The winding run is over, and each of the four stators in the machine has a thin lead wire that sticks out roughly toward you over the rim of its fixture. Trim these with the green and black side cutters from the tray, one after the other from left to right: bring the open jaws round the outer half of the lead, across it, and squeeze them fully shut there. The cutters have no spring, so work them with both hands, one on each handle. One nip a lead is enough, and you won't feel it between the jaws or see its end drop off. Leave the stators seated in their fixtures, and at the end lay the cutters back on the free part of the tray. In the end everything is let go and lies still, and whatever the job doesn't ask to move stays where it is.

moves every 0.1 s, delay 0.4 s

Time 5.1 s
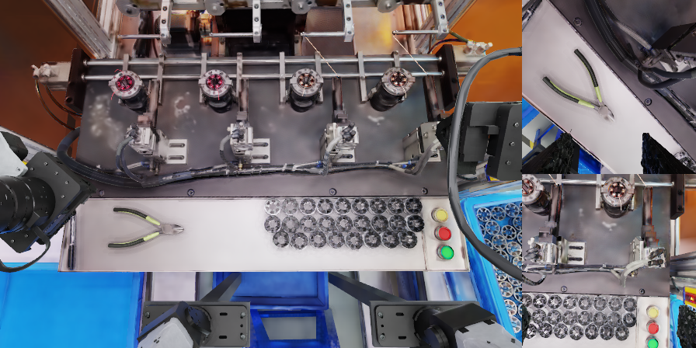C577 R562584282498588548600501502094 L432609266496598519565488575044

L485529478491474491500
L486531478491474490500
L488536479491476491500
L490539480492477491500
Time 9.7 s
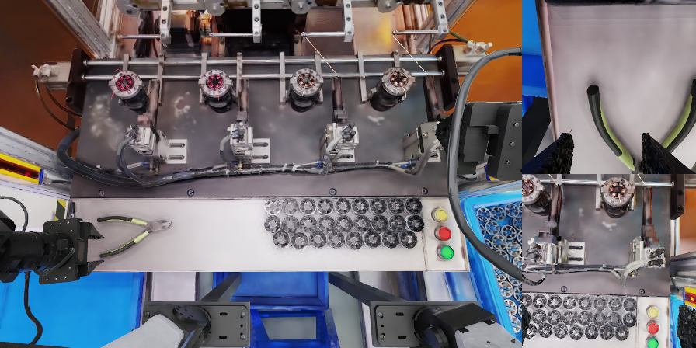C577 R562584282498588548600501502094 L418651246515599499490502599044

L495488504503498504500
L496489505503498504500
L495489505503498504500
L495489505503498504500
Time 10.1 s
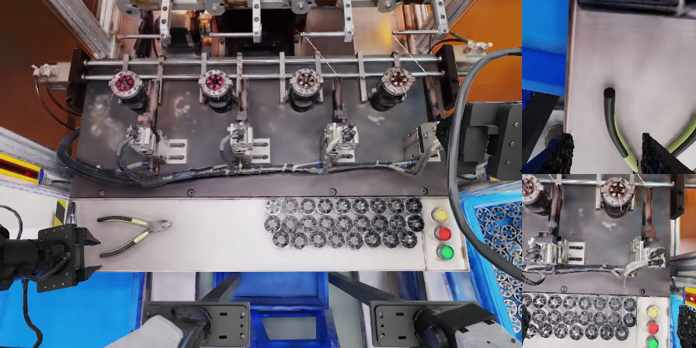C577 R562584282498588548600501502094 L418651244516599500482503598044

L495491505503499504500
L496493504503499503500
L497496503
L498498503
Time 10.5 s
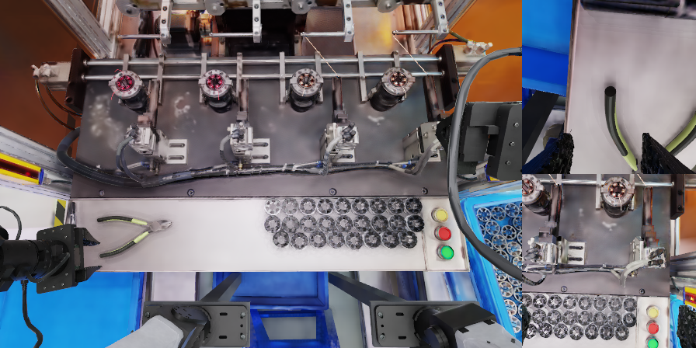C577 R562584282498588548600501502094 L418650244515599500481503598044

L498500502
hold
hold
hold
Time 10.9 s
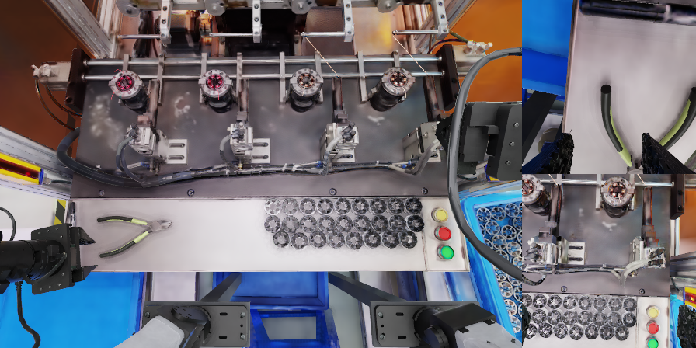C577 R562584282498588548600501502094 L417648245512599502480501598044

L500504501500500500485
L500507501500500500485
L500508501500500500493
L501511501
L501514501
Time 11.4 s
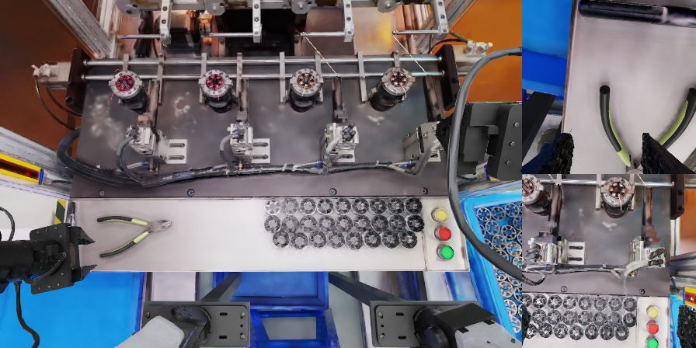C577 R562584282498588548600501502094 L417648245512599502480501598041

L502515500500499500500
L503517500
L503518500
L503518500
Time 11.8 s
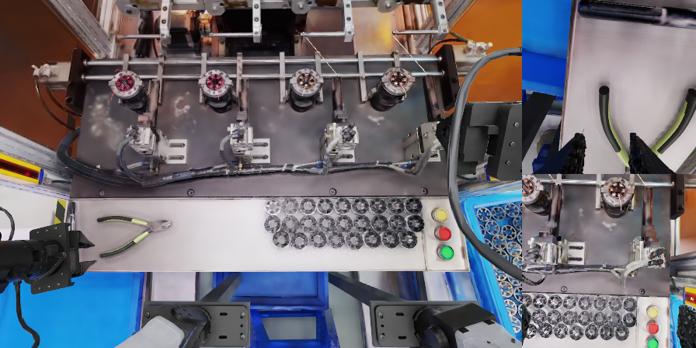C577 R562584282498588548600501502094 L416648245512599502480500598030

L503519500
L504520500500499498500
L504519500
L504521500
